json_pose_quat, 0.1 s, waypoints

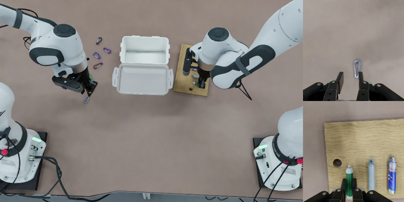R 312 -226 34, -2 1 -100, 98 -19 -2, 13. L 235 286 66, -17 -2 -99, 34 94 -7, 32. Camera -271 -11 1123, 41 1 -91, 3 -100 1
{"right": {"position": [0.312, -0.226, 0.034], "rotation": [0.011, -0.770, -0.638, 0.002], "gripper": 0.013}, "left": {"position": [0.235, 0.286, 0.066], "rotation": [0.083, -0.175, -0.981, 0.023], "gripper": 0.032}}

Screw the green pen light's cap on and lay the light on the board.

{"right": {"position": [0.313, -0.231, 0.032], "rotation": [-0.001, -0.767, -0.642, 0.001], "gripper": 0.000}, "left": {"position": [0.225, 0.301, 0.051], "rotation": [0.093, -0.250, -0.964, -0.014]}}
